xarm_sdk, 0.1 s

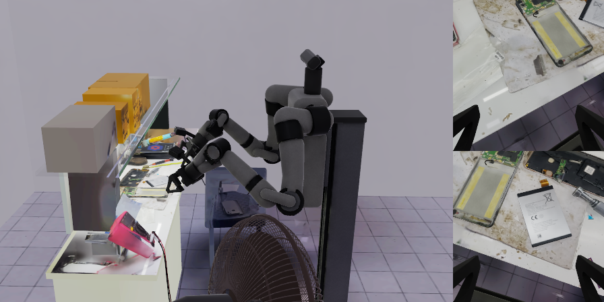R 511 -131 93, 66 19 -72, 28 -96 1, 89. L 510 109 95, 62 -36 -69, -50 -86 0, 89. Base. Camera 346 1717 810, -1 -94 -34, -100 1 0
right.set_servo_cartesian([511.0, -131.0, 93.0, 179.3, -43.6, 16.5])
right.set_gripper_position(843)
left.set_servo_cartesian([509.5, 108.9, 94.8, -179.9, -46.2, -30.4])
left.set_gripper_position(842)
base.move(0.0, 0.0, 0.0)

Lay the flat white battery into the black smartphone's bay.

right.set_servo_cartesian([511.1, -131.1, 93.2, 179.3, -43.7, 16.6])
left.set_servo_cartesian([509.4, 108.8, 95.0, -179.9, -46.3, -30.3])
base.move(9.0, 4.5, -0.3)
